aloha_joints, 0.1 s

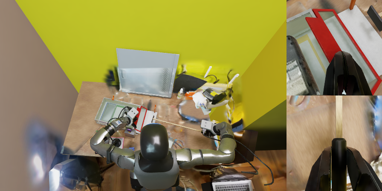R joints 3 -95 19 17 42 -16 63, 185 -326 99, 14 39 -91, 93 -36 -1, 18. L joints -58 73 -59 -16 -75 37 1, 303 98 82, 45 -51 -73, -73 -68 3, 0. Camera -143 41 1156, 50 1 -87, -3 -100 -2
[-1.007, 1.280, -1.023, -0.273, -1.313, 0.641, 0.021, 0.00, 0.057, -1.665, 0.326, 0.299, 0.732, -0.274, 1.108, 0.22]

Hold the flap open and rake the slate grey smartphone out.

[-1.011, 1.290, -1.018, -0.259, -1.290, 0.626, 0.004, 0.00, 0.020, -1.648, 0.337, 0.254, 0.701, -0.230, 1.091, 0.00]
